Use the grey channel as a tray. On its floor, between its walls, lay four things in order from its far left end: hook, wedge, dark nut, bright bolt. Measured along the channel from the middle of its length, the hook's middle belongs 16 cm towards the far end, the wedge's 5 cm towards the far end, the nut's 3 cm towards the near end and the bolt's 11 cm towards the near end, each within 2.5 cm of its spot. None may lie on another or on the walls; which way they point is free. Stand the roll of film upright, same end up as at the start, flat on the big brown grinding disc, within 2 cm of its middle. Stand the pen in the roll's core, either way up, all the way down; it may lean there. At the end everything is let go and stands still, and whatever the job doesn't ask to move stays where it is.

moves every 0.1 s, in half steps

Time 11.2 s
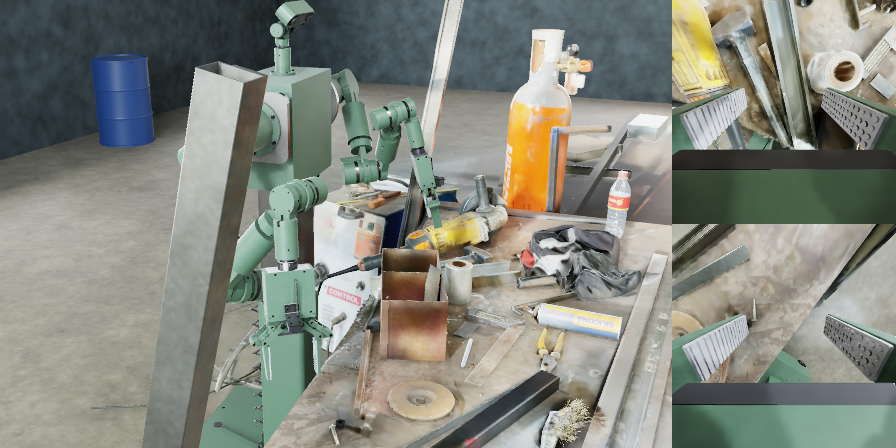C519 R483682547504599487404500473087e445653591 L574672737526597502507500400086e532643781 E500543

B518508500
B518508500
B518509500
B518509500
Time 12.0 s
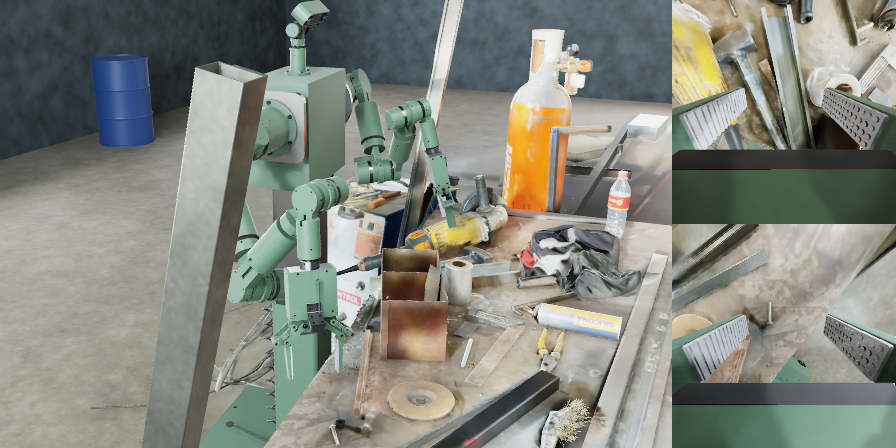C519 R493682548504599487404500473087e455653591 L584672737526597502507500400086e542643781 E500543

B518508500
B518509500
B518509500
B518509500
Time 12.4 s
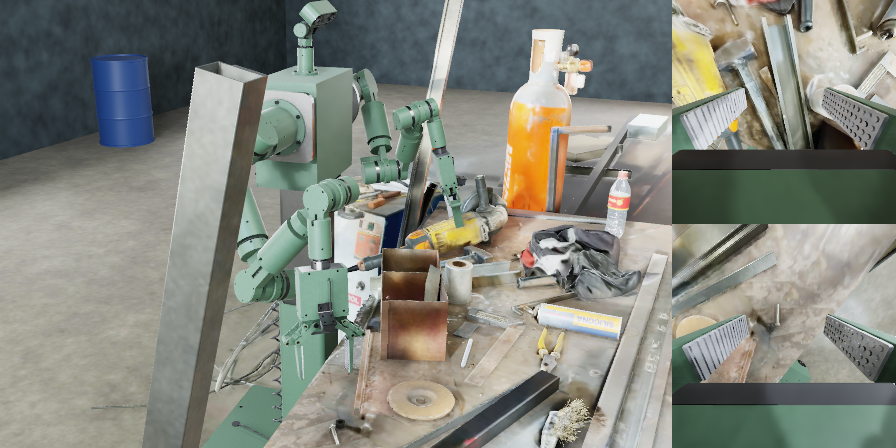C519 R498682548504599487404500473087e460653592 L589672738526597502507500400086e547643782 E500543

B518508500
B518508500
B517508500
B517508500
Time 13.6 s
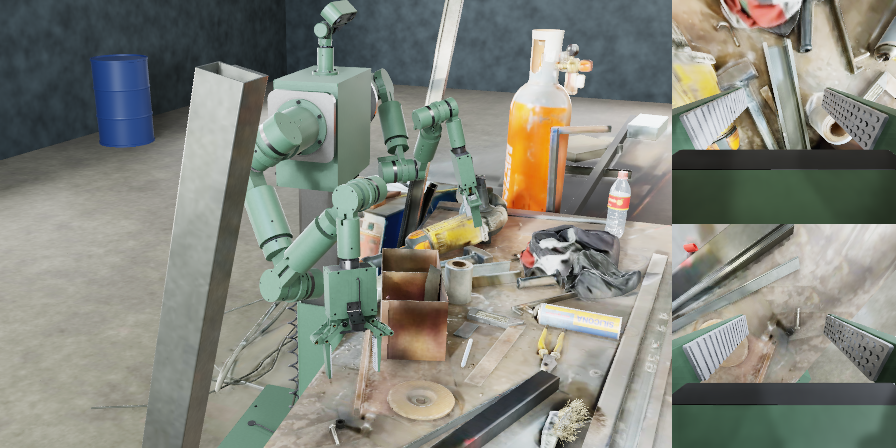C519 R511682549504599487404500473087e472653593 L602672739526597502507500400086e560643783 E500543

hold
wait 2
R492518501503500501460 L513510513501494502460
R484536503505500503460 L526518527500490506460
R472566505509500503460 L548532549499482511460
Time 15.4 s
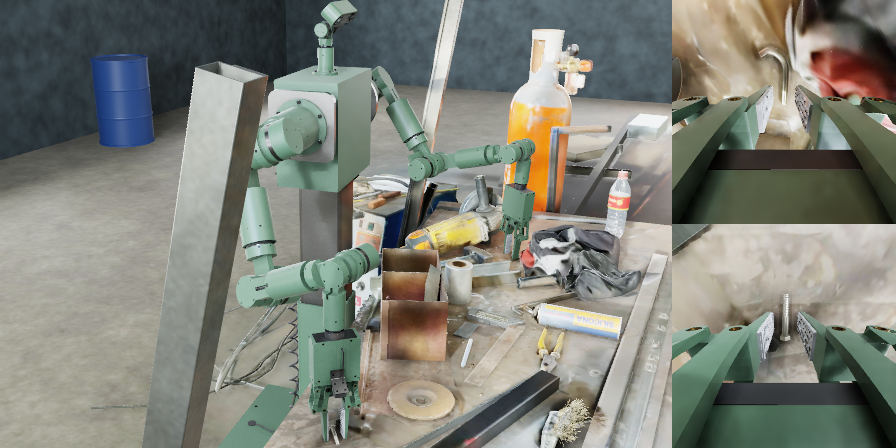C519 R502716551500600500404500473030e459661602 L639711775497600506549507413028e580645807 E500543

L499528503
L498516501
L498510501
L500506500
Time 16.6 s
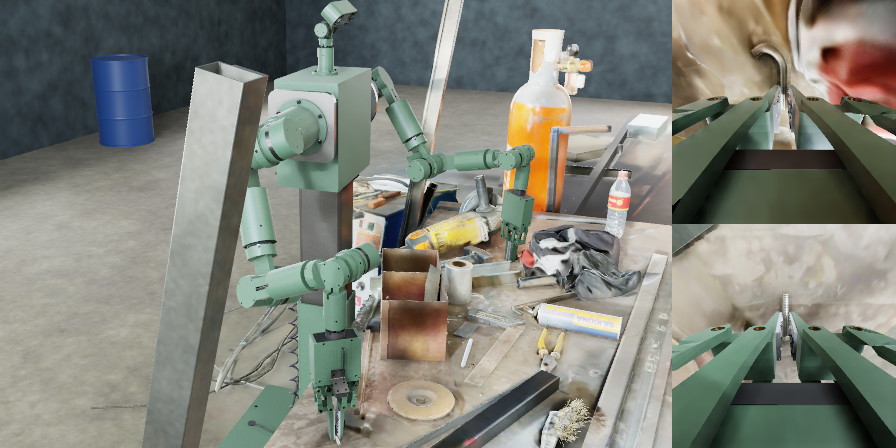C519 R502715551500600500404500473007e459660602 L638715776497600506550507414008e579646808 E500543

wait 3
R501484502 L500480500
R501468502 L500460500
R510444505 L498440494
R519426513 L496426489
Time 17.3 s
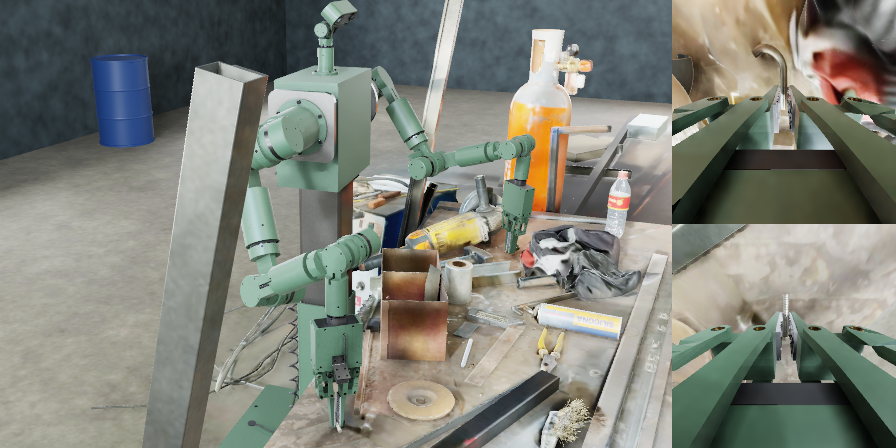C519 R503706552500600500404500473007e462659600 L638705776496600507549508413008e581643806 E500543

R527432516 L494446481
R530442520 L492468477
R524458515 L496484487
R518472511 L499496498
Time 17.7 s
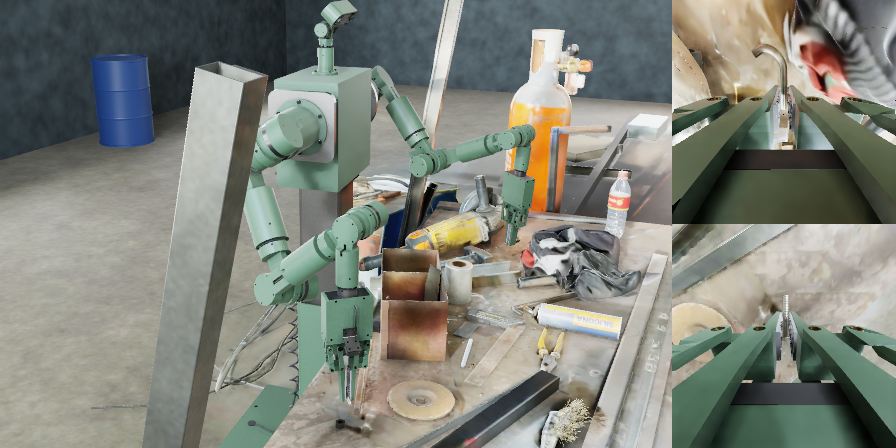C519 R508695556500600500404500473007e469657597 L636699772497600506549507413008e581641804 E500543

R510486505
R504498499
hold
hold
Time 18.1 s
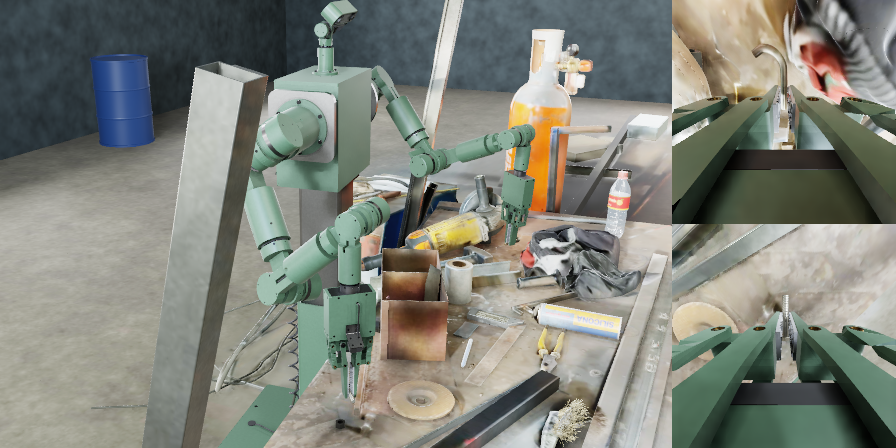C519 R509694556500600500404500473007e471656597 L636699772497600506549507413008e581641804 E500543

hold
R515490514500494500500
R530484526500490500500
R557472544500484500500
R578460563500478500500
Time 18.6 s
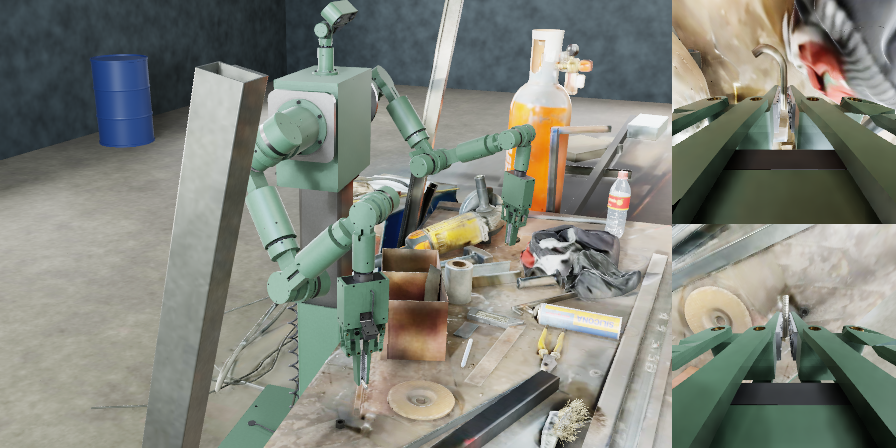C519 R517690564499600500407499464007e479655598 L636699772497600506549507413008e582641803 E500543

R589456569499474498500
R594456572500472500500
R594454572500472500500
R592454573499474498500
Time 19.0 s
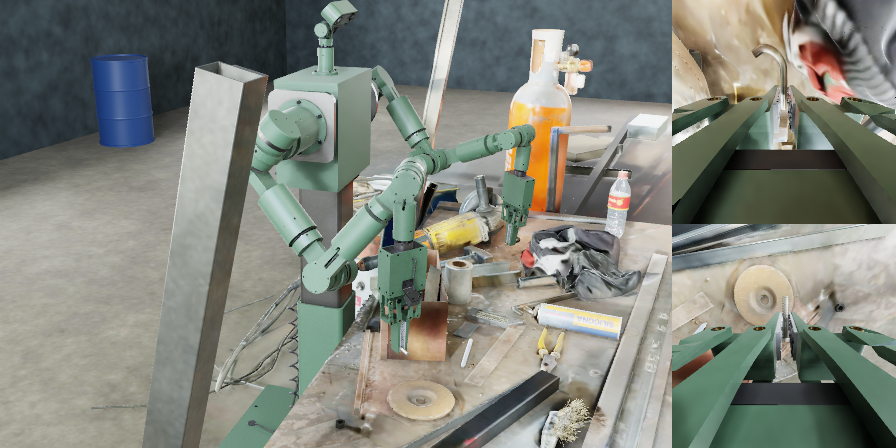C519 R535681578499600500415499447007e495651602 L636699772497600506549507413008e582641803 E500543

R589456576499474498500
R588456580500472500500e569462523
R579462590500470500500e562464528
R568466595500470500500
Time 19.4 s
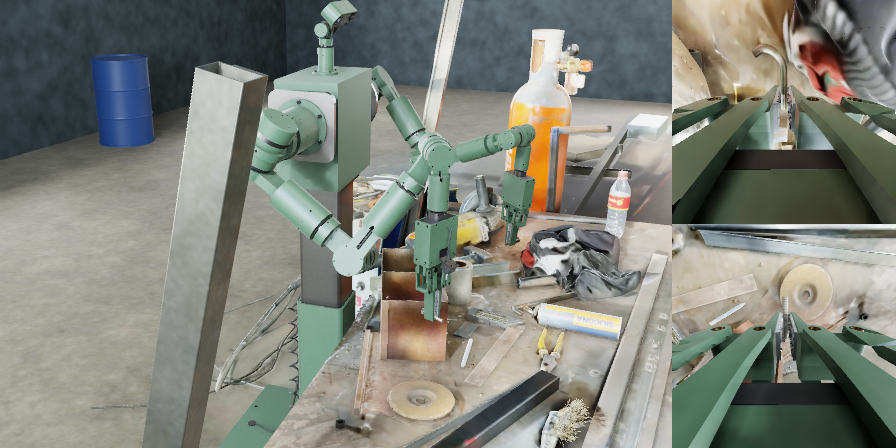C519 R556672599500600500431500428007e512643610 L636699772497600506549507413008e581641803 E500543

R557474607500472500500
R549480614500472500500
R536488619500470500500
R524492621499472498500
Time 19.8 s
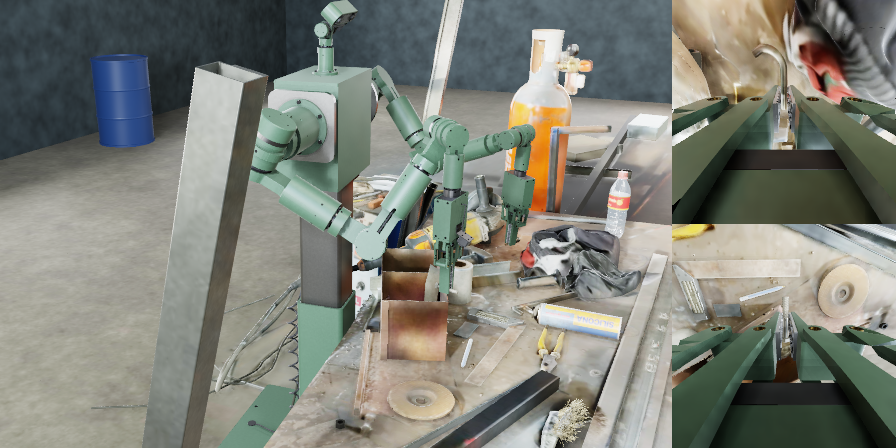C519 R565668625500600499448499414007e522640624 L636699772497600506549507413008e581641803 E500543

R516496623500472500500
R515500626500472500500e518494559
R515500626502472499500e515492558
R512498623500472500500
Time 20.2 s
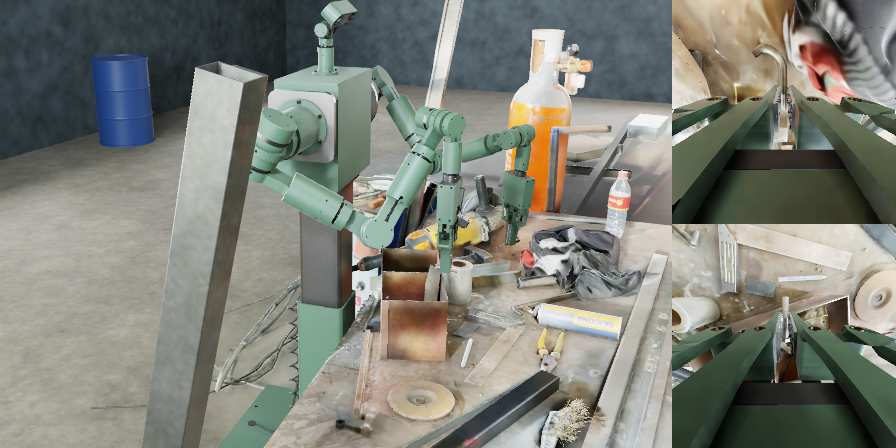C519 R568668652500600500468500405007e526639638 L636699772497600506549507413008e581641803 E500543

R512498623500474500500
R512500623500474500500
R512498625500472500500
R512498625500472500500
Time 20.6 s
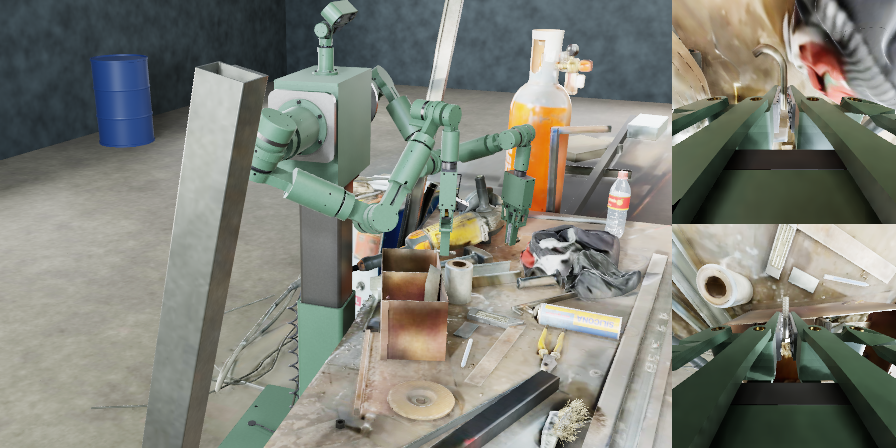C519 R571668680500600500489500401007e528635654 L636699772497600506549507413008e581641803 E500543

R503502621500472500500
R494504620500472500500
R471514615500472500500 L490498482498508501500
R448522608498470501500e484500546 L478498465497516499500
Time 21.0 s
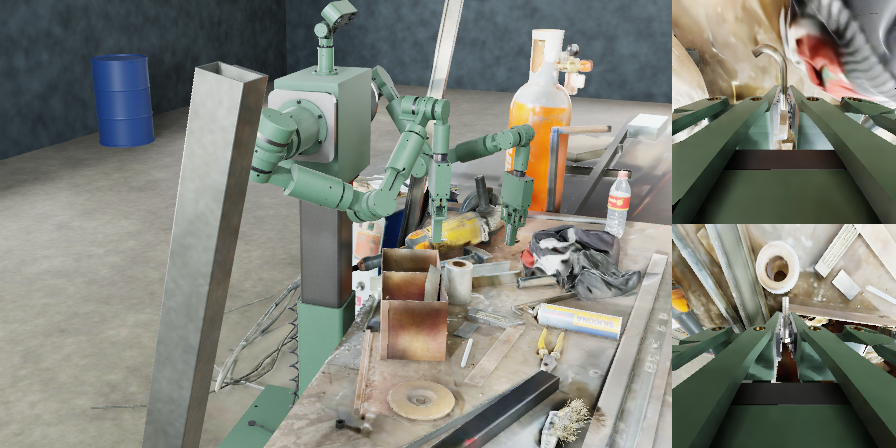C519 R567671706500600500511500401007e527633667 L635699770497600506546506411008e580641802 E500543

R432536594500470500500e477514531 L458498436497528499500
R427546579500470500500 L442500414496538499500
R447568556501482502500 L435498406494542500500
R468586532 L434498402494544500500
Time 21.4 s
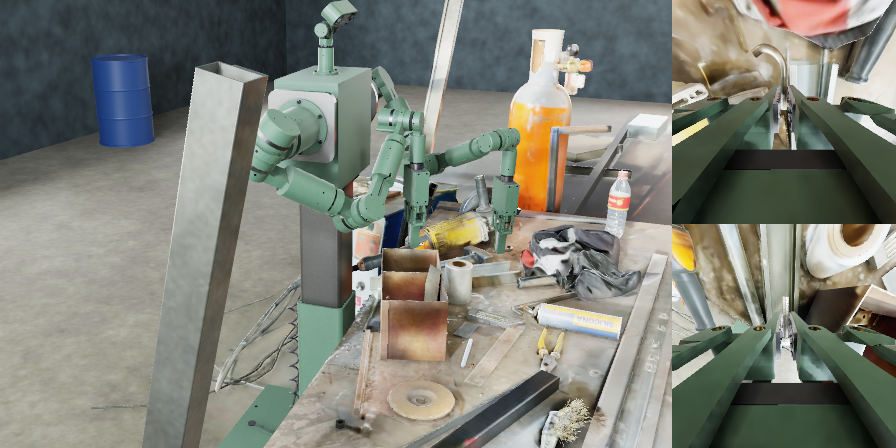C519 R556681721500600500527500404007e521637672 L624699754499600503522503403008e575642797 E500543

R483594512e482536470 L446498419495536497500
R494596502e487530462 L456500437496528499500
R500582494 L475524464498516501500
R498568494 L492548488
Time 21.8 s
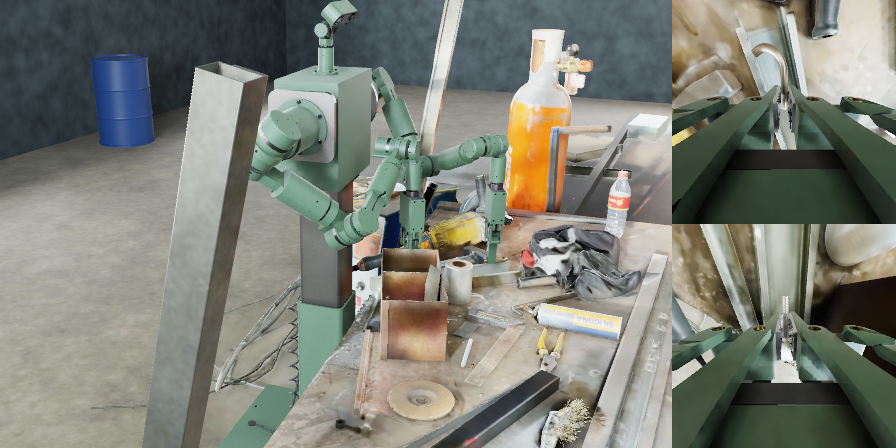C519 R554701723500600500527500404007e517645666 L615701740500600500501500400008e571643792 E500543

R497560499 L496554499
R497556499 L497552503e501516523
R499540498 L499538503e504512520
R499524498 L501526502
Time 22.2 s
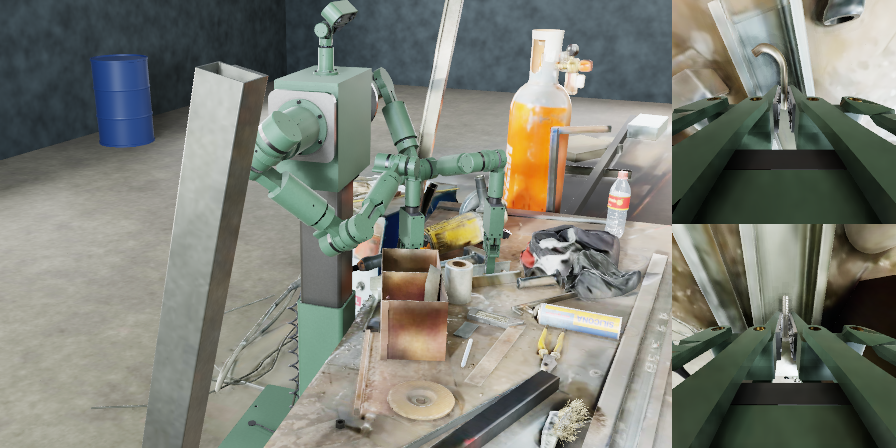C519 R554713723500600500527500404007e514648664 L615712739500600500501500400008e571646795 E500543

R499512498e506496492 L500512500
Re508494491
hold
hold
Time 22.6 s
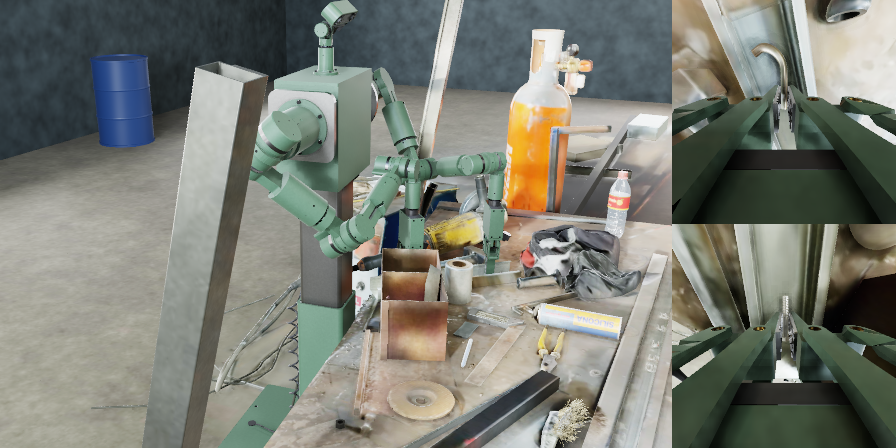C519 R553714722499600500527500404007e515648663 L615713740500600500501500400008e571646796 E500543

hold
R500498500500498500510 L500500500500502500508
R500498500500498500510 L500500500500502500508
R500500500500500500509 L500498500500500500507
hold
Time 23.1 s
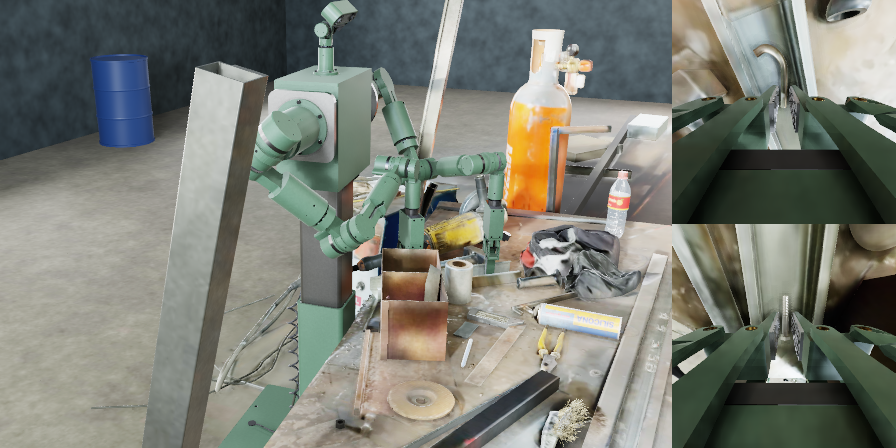C519 R553714722499600500528500404015e515648663 L615713740500600500500500400013e571646796 E500543

hold
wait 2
R500478500 L500482500
R500458500 L500466500
R501424502 L500442500
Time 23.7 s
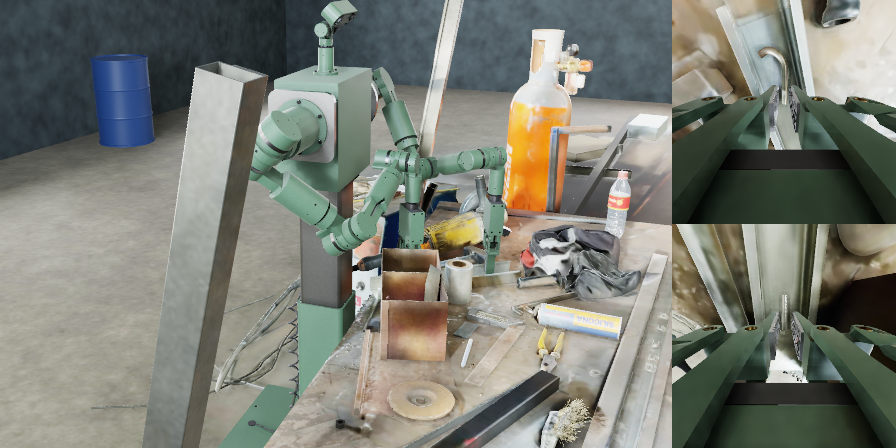C519 R553707722499600500528500404015e517646664 L614707740500600501500501400013e571646795 E500543

R501396502 L498422501
R507384502 L482442515496488499500
R509380497 L467466532493474498500
R531394473499516498500e542444501 L456492544493468498500
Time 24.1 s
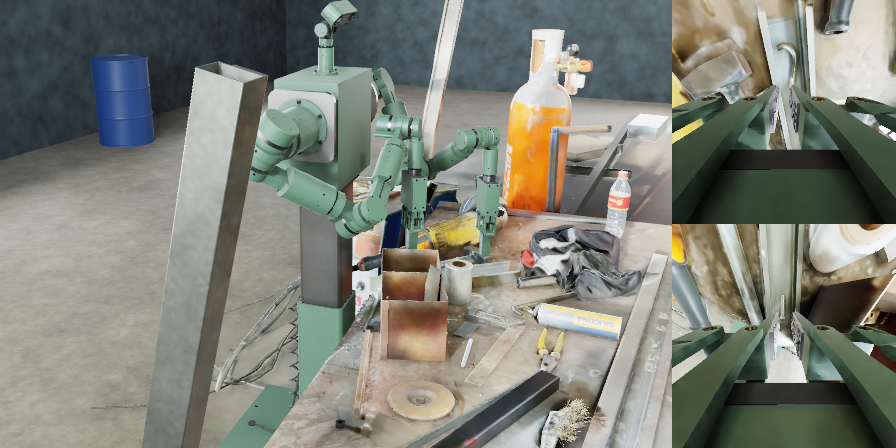C519 R555682720499600500525500403015e523637667 L609696745501600497514497401013e568648795 E500543

R552408453499534498500e544446485 L449508549491468499500e451558537
R565434430499546498500 L458512537494476500500e463544534
R571458417502552499500 L473508526496484501500
R556472401502548499500 L487502513498492501500
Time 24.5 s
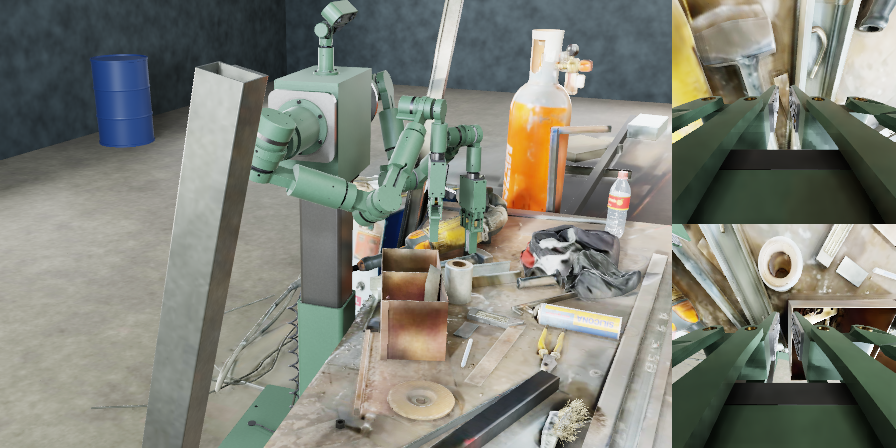C519 R567670707500600500494500400015e530629662 L602698752502600493530493405013e560656801 E500543

R539480388500544500500 L497502503
R516490383500536500500
R498496380500530500500
R491500379500530500500
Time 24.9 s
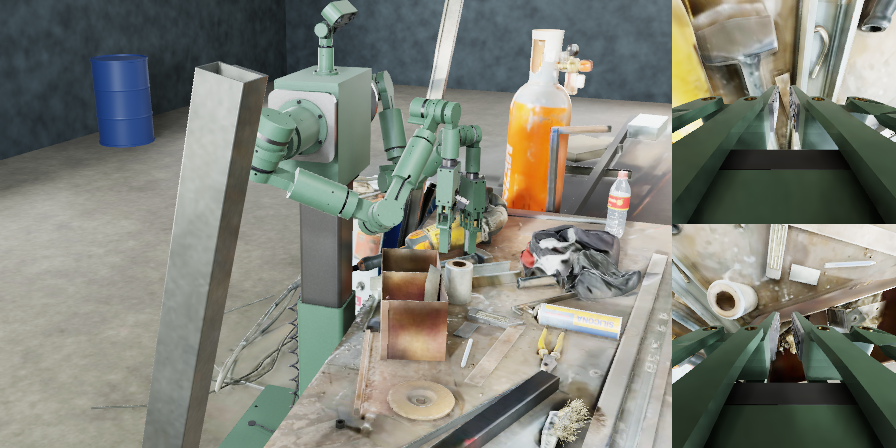C519 R571667681500600500466500406015e531632648 L602698753502600493531493405013e560657801 E500543

R489500379500530500500
R487500380500530500500e480524441
R487500380500528500500e479520442
R488502382500528500500
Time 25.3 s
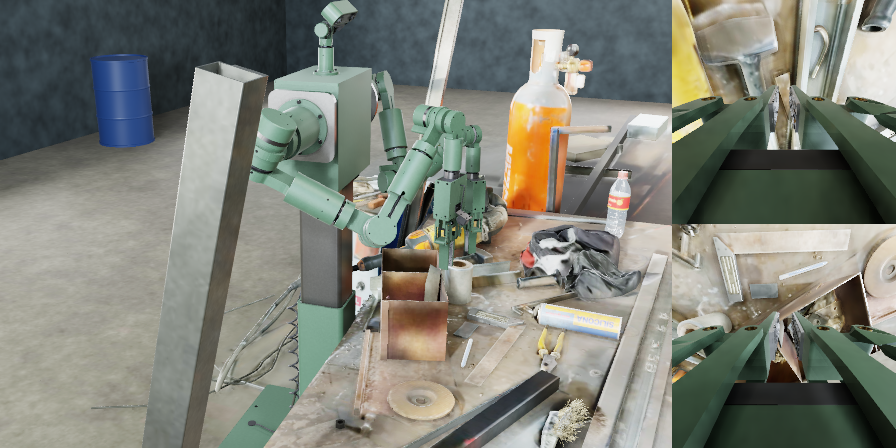C519 R568668651499600500443500418015e526637632 L602698753502600493531493405013e560657801 E500543

R487500380500530500500
R485500379500530500500
R487500378500530500500
R479504380500530500500
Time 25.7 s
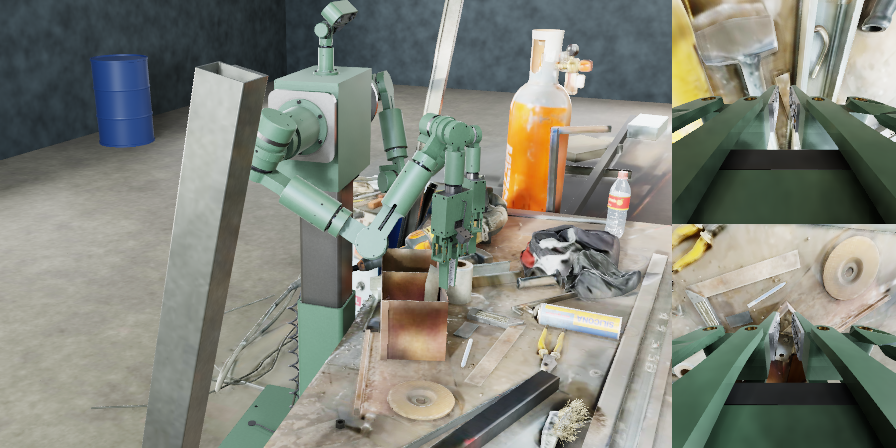C519 R565668624499600500425500434015e520639617 L602698753502600493531493405013e560657801 E500543

R472508383500530500500
R458516387500532500500
R448522393500532500500e435514431
R434530404500532500500e425522439
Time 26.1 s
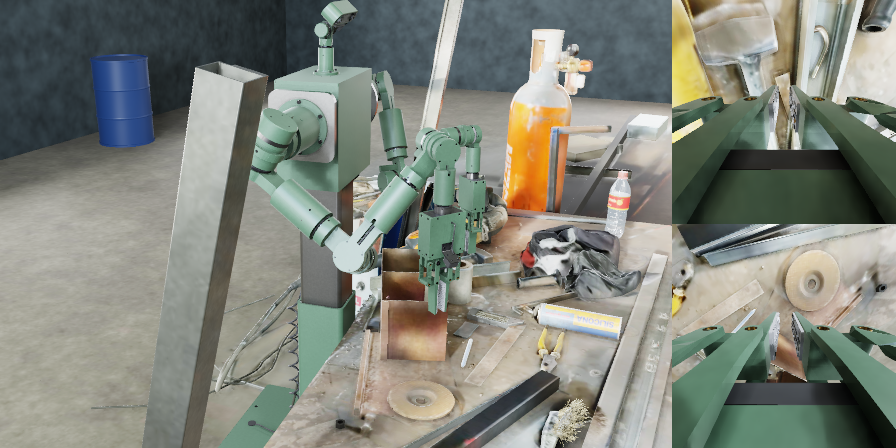C519 R555672599500600500411500454015e508642603 L602698753502600493531493405013e560657801 E500543

R422538410500532500500
R414544425500532500500
R408546434500530500500
R406548439500528500500
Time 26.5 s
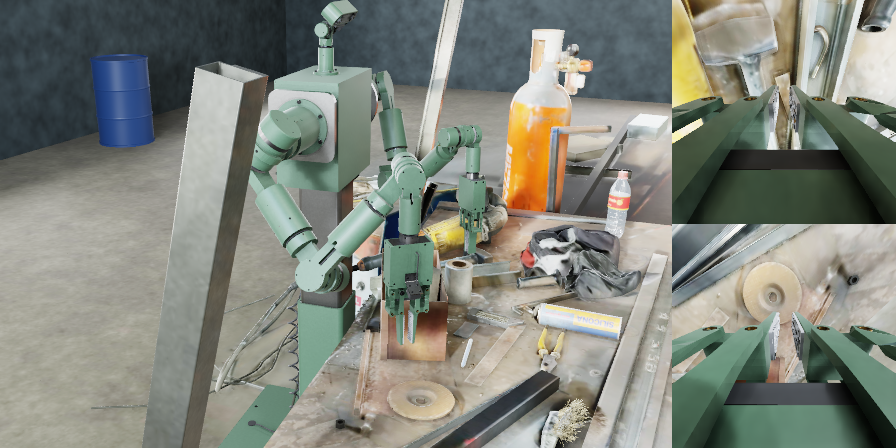C519 R536682583500600500403501476015e488649596 L602698753502600493531493405013e560657801 E500543

R404550439499530503500 Le509500508
R404550439501530502500 Le509500508
R405550441500528500500e390514492
R415544448498524501500e405508498
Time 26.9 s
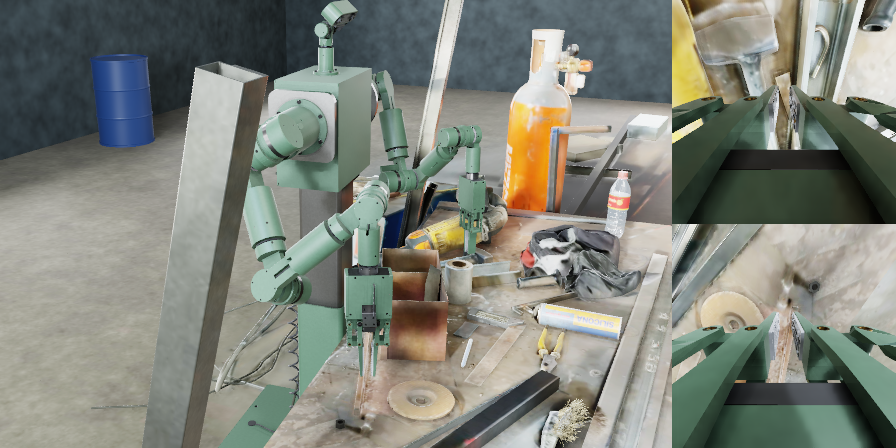C519 R516693570500600500400500498015e467654594 L602698753502600494531493405013e561657802 E500543

R424536454501522502500
R445526468501516502500
R464518480500510500500
R484508491
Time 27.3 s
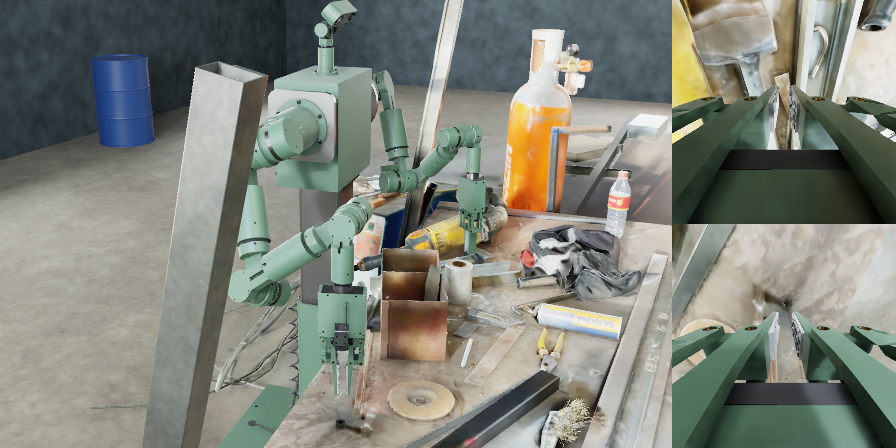C519 R506698563500600500400500509015e455655595 L602698752502600493530493405013e561657802 E500543

R495502497
hold
hold
R501520496500498500524 L508512506500500500520
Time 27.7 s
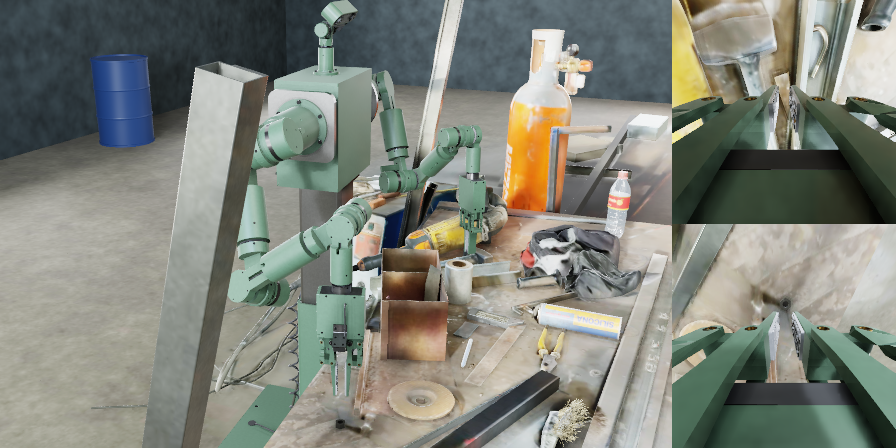C519 R505699563500600500400500509019e454655596 L602699753502600493530493405016e561657802 E500543

R501540489500498500524 L515526512500498500520
R496556487501498502516 L510528511500498500514
R495568485501496502500 L504528507
R497552491 L501528504
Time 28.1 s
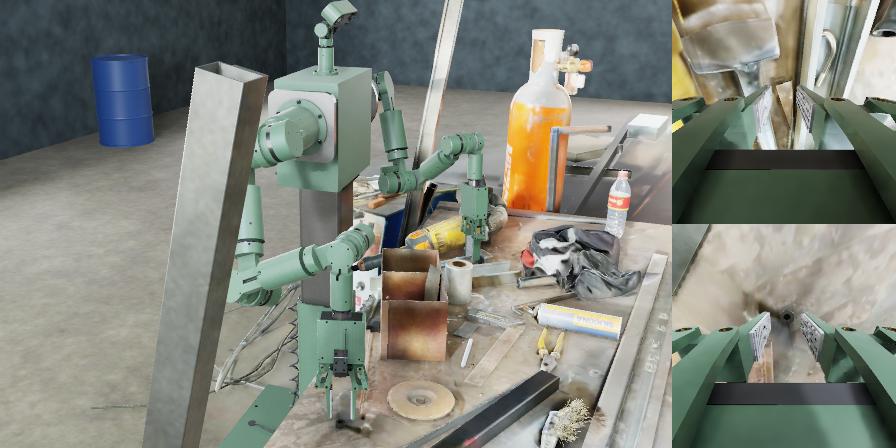C519 R505711560500600500400500507038e451656598 L604705754503600493531493405032e560659806 E500543

R497534499 L499528503
R498520501 L499528498
R499512503 L501528496
R501506502 L501522496
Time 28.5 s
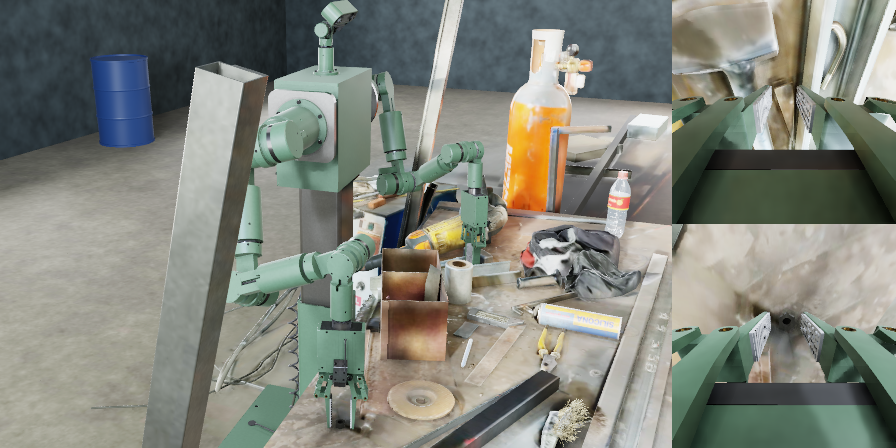C519 R505715560500600500400500507038e449657599 L605710753502600493531493405032e559660807 E500543

L499518498
L500516500
L498514501
L498512501
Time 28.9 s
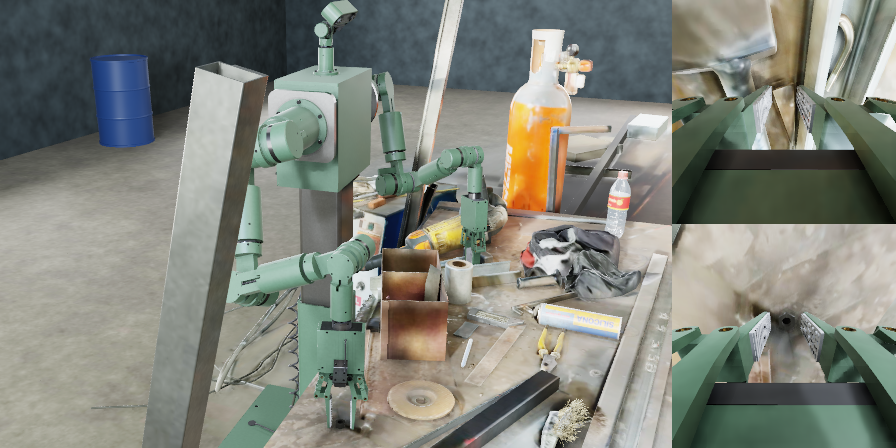C519 R505715560500600500400500507038e449657599 L604713753502600493531493405032e558661808 E500543

L500512500
L501506502
L499502503
hold
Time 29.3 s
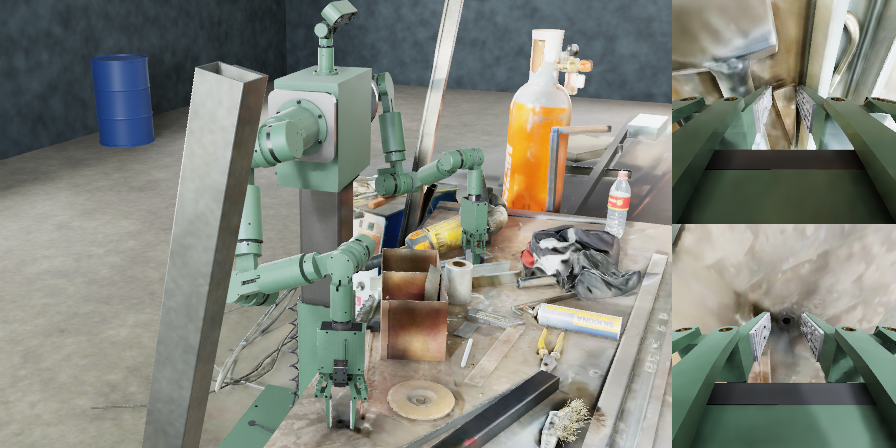C519 R505715560500600500400500507038e449657599 L604715753502600493531493405032e558661809 E500543

hold
hold
R500498500500500500472 L500500500500500500485
R500498500500500500472 L500500500500500500485
R500500500500500500482 L500500500500500500489
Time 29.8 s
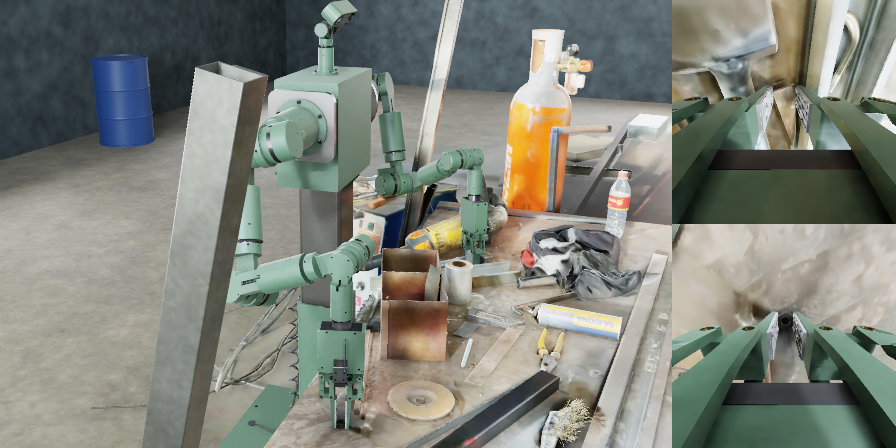C519 R505715560500600500400500507018e450657599 L604715753502600493531493405028e558661809 E500543

R500500500500500500493 L500498500500500500490
R500498500500500500493 L500498500500500500490
R500498500500500500493
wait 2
R500484500 L500486500
R500470500 L500474500
R512446504 L499462498
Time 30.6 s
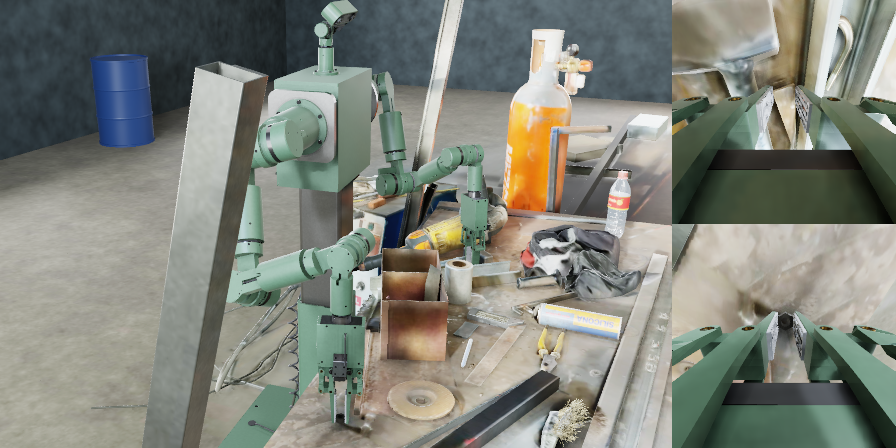C519 R505710560499600500400499507018e451656598 L604711754502600494531493405028e559660807 E500543

R521428512 L499456498
R528432514 L499450492
R531442517 L496444487
R526460514 L492458482
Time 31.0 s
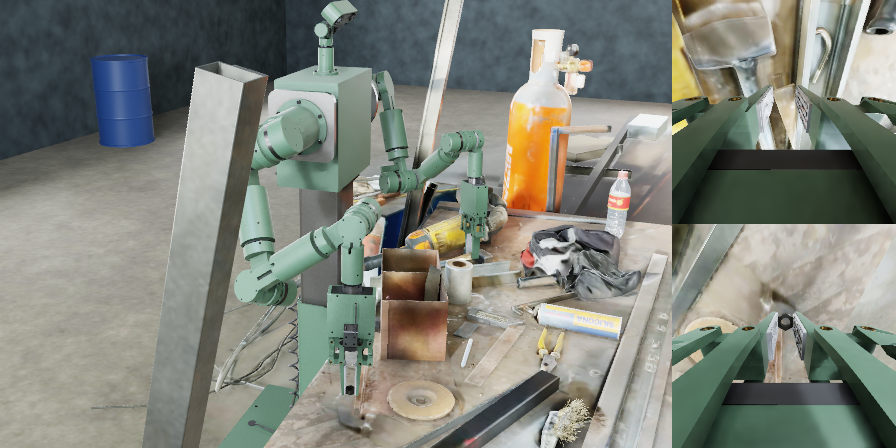C519 R510697564499600500400499507018e460654594 L603701752502600493531493405028e561657803 E500543

R518472511 L491476480
R508486506 L496490489
R504498499 L501498497
L500498500
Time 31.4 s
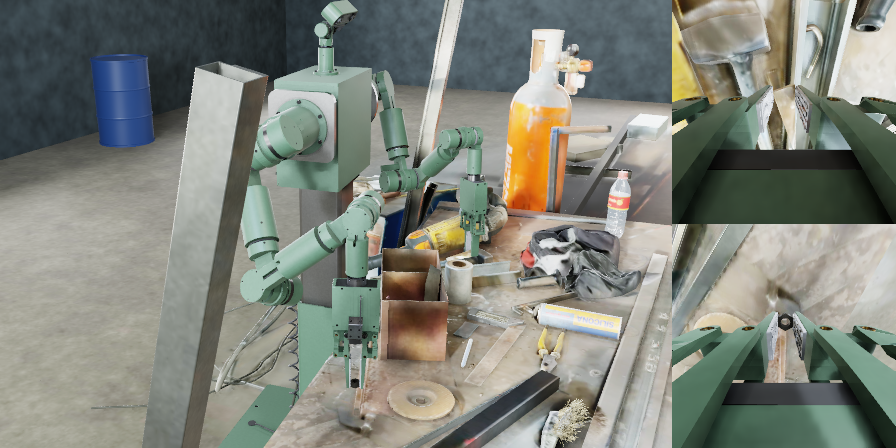C519 R512695565500600500400500507018e463654594 L602699750502600493531493405028e561656801 E500543

hold
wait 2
L500500481503502501490
L502500461505504503490
L501500441509504503490
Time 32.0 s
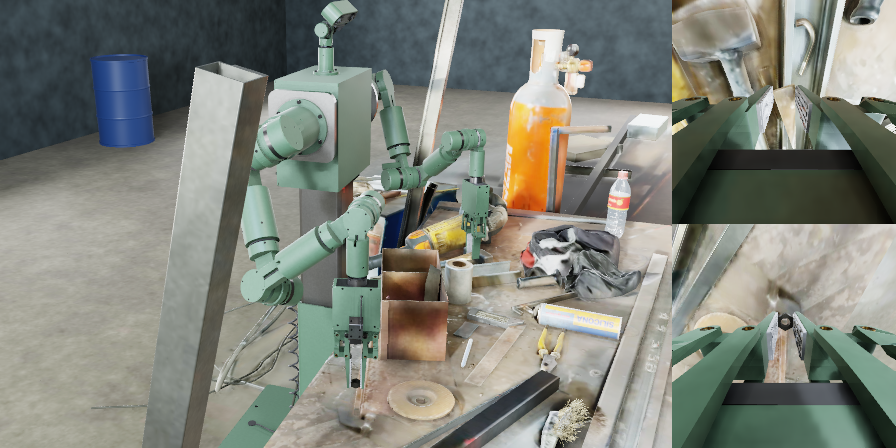C519 R513695565500600500400500507018e463654593 L603699744501600497530496405028e563653797 E500543

L501500426511506503490
L503514457504504501490
L501532491e511502513
L498538501e511510521
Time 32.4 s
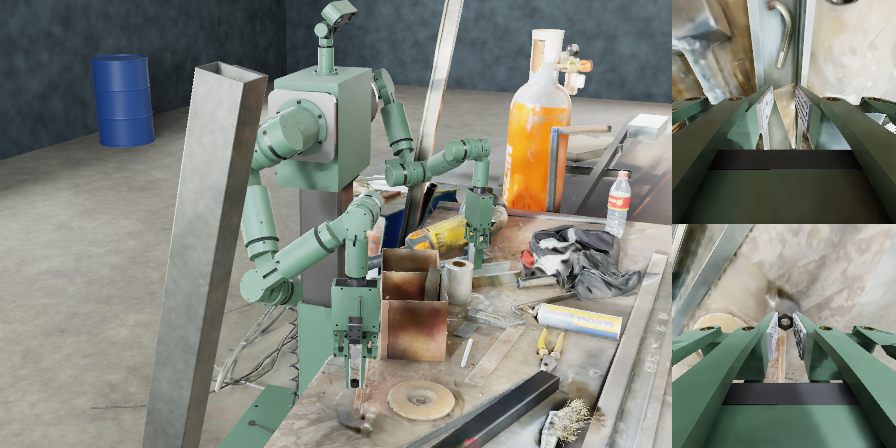C519 R512695565500600500400500507018e462654594 L603704736500600499528499404028e565648793 E500543

L501534504
L501534502
L498536501
L499528503
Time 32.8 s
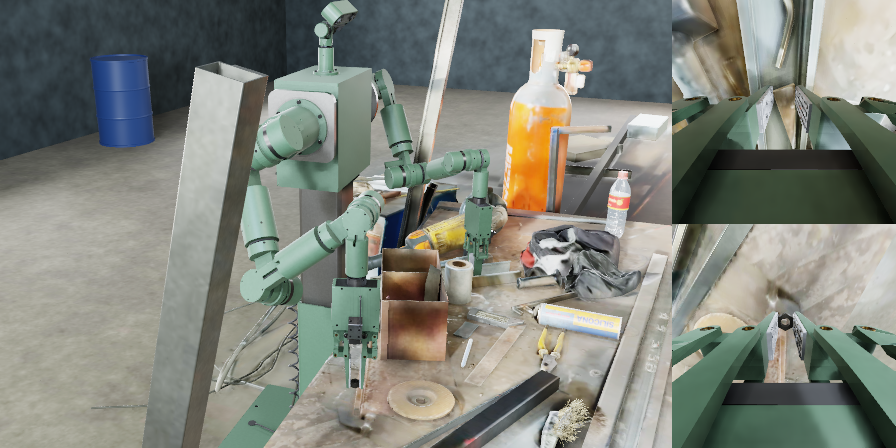C519 R512695565500600500400500507018e462654594 L603711736500600499528499404028e565650795 E500543

L499522503
L500512500
Le508498506
hold
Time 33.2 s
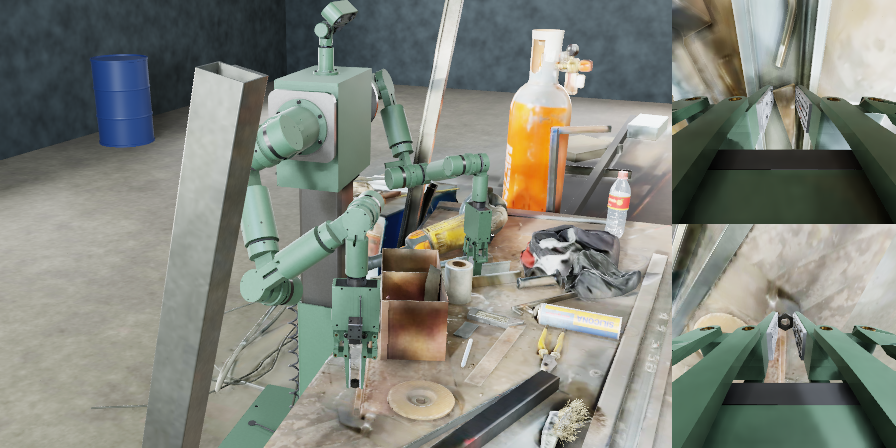C519 R512695565500600500400500507018e462654594 L602713736500600500528500404028e566651796 E500543

hold
hold
hold
R515490512 L500500500500500500514
